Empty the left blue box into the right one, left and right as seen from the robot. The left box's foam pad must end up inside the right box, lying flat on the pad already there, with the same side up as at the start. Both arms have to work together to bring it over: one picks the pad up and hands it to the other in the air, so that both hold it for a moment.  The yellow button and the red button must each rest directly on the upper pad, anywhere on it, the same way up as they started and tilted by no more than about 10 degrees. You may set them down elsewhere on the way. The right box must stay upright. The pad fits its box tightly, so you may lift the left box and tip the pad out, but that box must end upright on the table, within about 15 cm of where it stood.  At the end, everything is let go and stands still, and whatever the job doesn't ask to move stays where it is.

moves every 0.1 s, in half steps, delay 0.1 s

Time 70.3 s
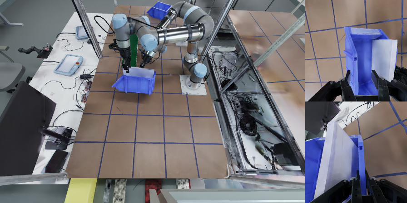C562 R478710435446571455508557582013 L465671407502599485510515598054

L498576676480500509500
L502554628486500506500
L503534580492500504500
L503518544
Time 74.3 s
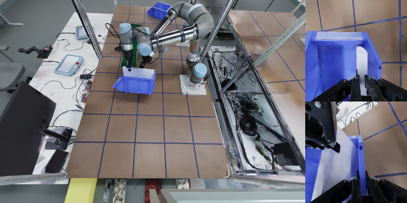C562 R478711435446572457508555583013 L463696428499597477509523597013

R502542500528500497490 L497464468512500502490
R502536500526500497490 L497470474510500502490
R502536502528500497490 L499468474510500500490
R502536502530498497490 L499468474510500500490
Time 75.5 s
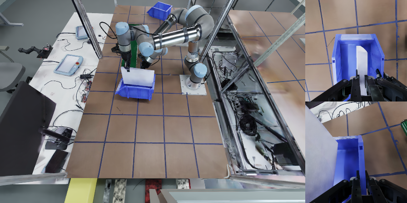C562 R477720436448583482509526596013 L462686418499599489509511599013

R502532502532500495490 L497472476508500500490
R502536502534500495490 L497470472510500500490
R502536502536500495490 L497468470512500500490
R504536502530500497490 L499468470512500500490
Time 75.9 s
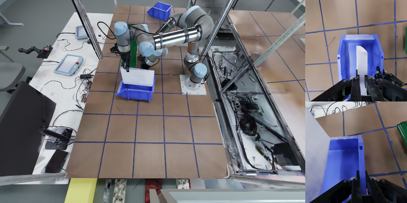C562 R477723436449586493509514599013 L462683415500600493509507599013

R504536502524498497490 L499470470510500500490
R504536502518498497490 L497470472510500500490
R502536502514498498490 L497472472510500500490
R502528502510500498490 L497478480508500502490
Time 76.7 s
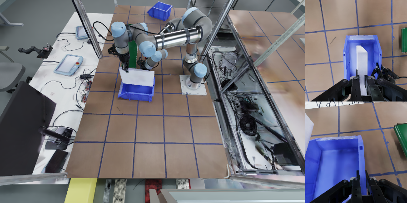C562 R477728436450586504509501600013 L462678409500600500509500600013

R504510500502500500531
R504510500502500498525
R502508500502500498511
R502496500
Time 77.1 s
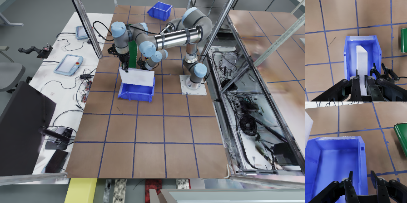C562 R478728436450586504509500600044 L462677409500600500509500600013

R500484500
R500476500
R500472500
R500470500
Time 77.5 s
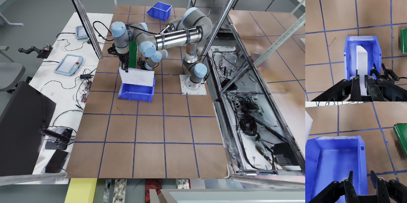C562 R478728436451587505509499600044 L462677409500600500509500600013

R498468500
R498470500
R498468500
R498470500
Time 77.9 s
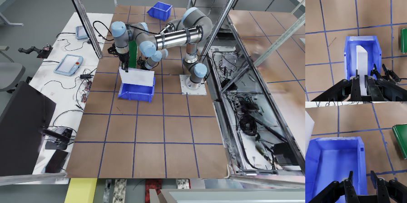C562 R478726436451587506509499600044 L462677409500600500509500600013

R498470500
R498470500
R498470500
R498472500
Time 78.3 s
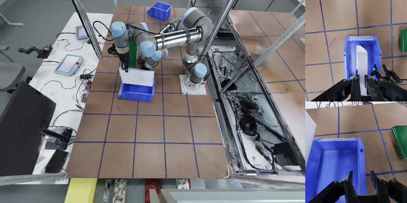C562 R478724436451587506509499600044 L462677409500600500509500600013

R498474500
R498474500
R498476498
R498476498
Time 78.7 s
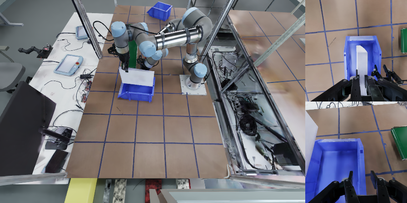C562 R478722436451587506509499600044 L462677409500600500509500600013

R498478500
R500480500
R500482500
R500480500
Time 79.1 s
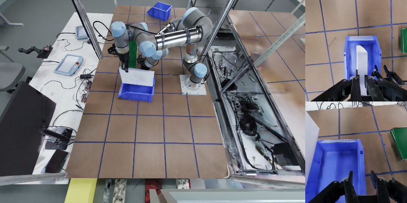C562 R478721436451587506509499600044 L462677409500600500509500600013

R498478500
R498476500
R498476500
R498478500
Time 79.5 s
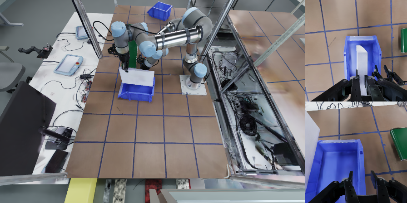C562 R478720436451587506509499600044 L462677409500600500509500600013

R498480500
R498482500
R498484500
R498486500
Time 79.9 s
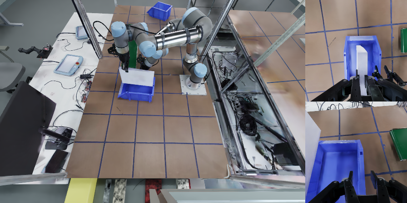C562 R478719436451587505509499600044 L462677409500600500509500600013

R498490500
R500494500
hold
hold
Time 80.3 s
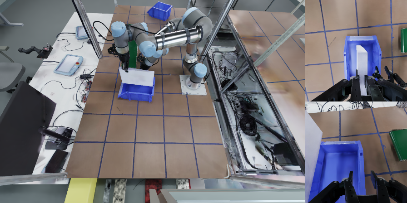C562 R478717436450587505509500600044 L462677409500600500509500600013

hold
R500504500
R500506500
R500506500
R500506500
R500504500
R500504500
R491494516498504498500
R468464559494514490500
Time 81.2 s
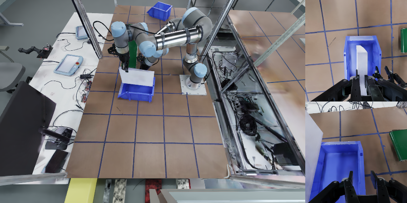C562 R478717436450587505509500600044 L462677409500600500509500600013

R440420628487530480500
R419364709479550469500
R432376686481544473500
R436342748473560463500
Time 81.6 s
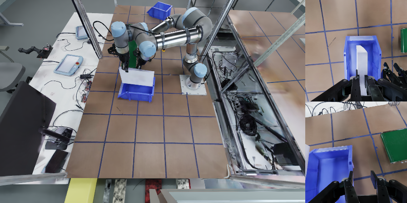C562 R471710449457590506520503598044 L462677409500600500509500600013

R458378691479546473500
R474344755473564463500
R486378699479550471500
R510344758471568463500
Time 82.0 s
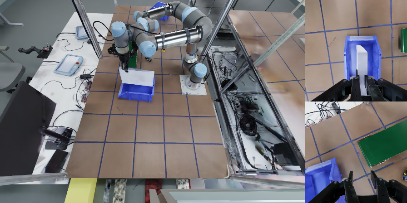C562 R465694475472596505542507591044 L462677409500600500509500600013

R516378700477554471500
R548348749471570463500
R544382689477554473500
R577360724471570465500
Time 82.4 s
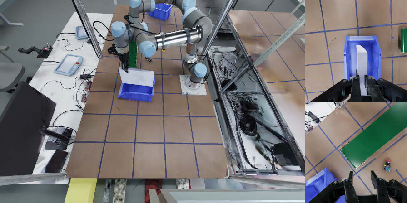C562 R466678503486599500564509576044 L462677409500600500509500600013

R565392668477554475500
R594378689473566469500
R614376686471570467500
R597400645475556475500
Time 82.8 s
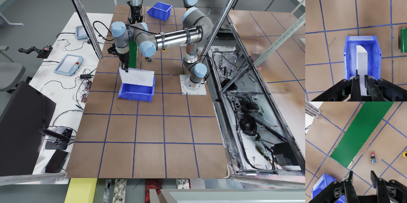C562 R474664526498600492582506557044 L462677409500600500509500600013

R598408629477554477500
R581430593481542483500
R558450564488530486500
R537468539492518492500
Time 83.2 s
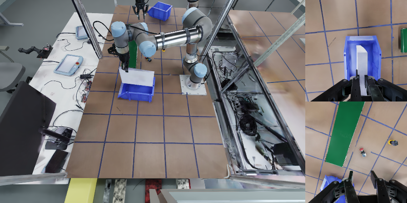C562 R485653543505598482593501536044 L462677409500600500509500600013

R523482521496510496500
R512490510
R508494504
R504494502
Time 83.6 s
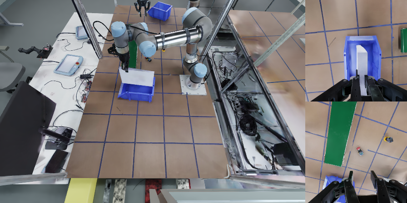C562 R489651546507598479595500531044 L462677409500600500509500600013

R504496500
hold
hold
hold
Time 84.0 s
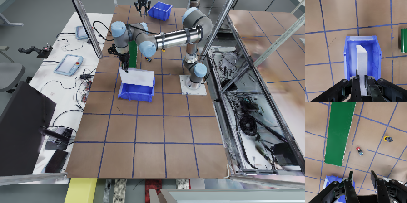C562 R489650546507598479595500530044 L462677409500600500509500600013

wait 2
L497496528502506502490
L489482606506526508490
L489462720513556518490
L491462708513552518490
L508444808519578525490
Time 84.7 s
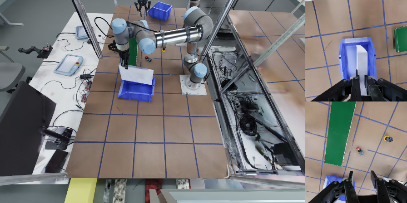C562 R489650546507598479595500530044 L460675420497600503518498598013

L514454744515562520490
L547436833521588527490
L544450761517568521490
L538462697513552516490
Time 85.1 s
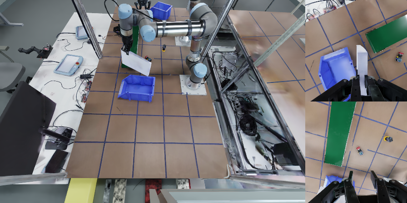C562 R489650546507598479595500530044 L462669453490599512547495588013

L576446762519572523490
L567458704515556518490
L617436786521582525490
L599450725517564521490
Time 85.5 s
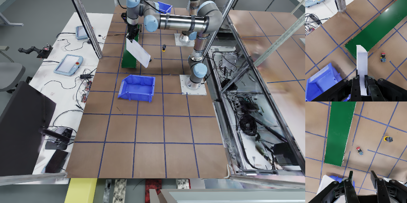C562 R489650546507598479595500530044 L468664481486597522569494572013

L640438764523578525490
L612452697517560519490
L632448702519564519490
L619456666517554517490
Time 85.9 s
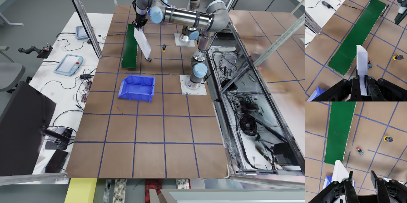C562 R489650546507598479595500530044 L482657510485593534587497549013

L592468621512540512490
L563480578508526508490
L535488543504514504490
L519494521502508502490
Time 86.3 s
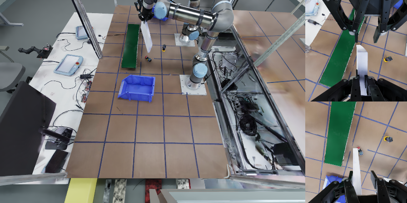C562 R489650546507598479595500530044 L493653526486590541595499532013

L510498512
L506498506
L504500504
hold
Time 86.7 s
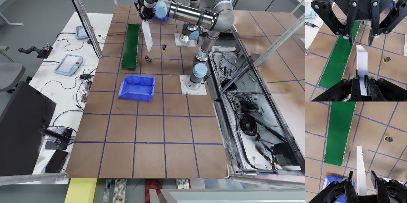C562 R489650546507598479595500530044 L495652528487590542595500530013

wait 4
R502524496
R506570486
R511594480
R511584482
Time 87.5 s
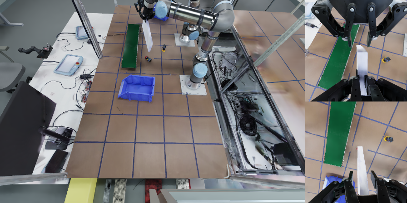C562 R489653546507598479595500530044 L495652528487590542596500530013

R510560486
R508534492
R504518496
R504508498
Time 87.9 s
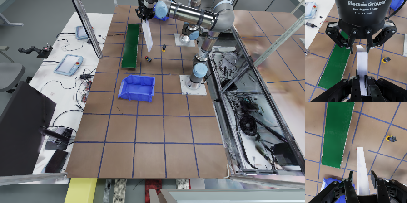C562 R490661544507598479595500530044 L495652528487590542595500530013

R502504498
hold
hold
hold
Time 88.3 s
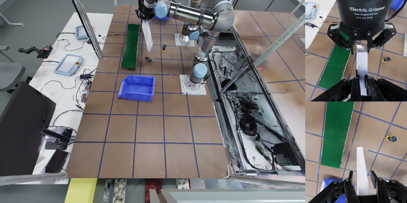C562 R490662544507598479595500530044 L495652528487590542595500530013

hold
R500498500500500500460
R500498500500500500460
R500498500500500500460
hold
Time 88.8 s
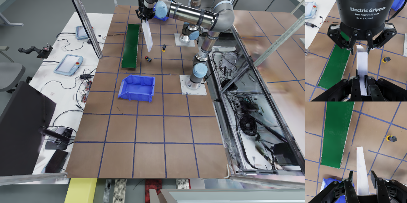C562 R491662544507598479595500530039 L495652528487590542595500530013

R500498500500500500466
R500498500500500500480
R500500500500500500488
R500500500500500500488
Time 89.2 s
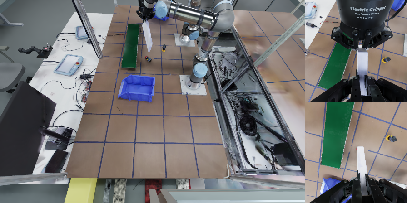C562 R491662544507598479595500530012 L495652528487590542595500530013

R500500500498500500488
hold
hold
hold
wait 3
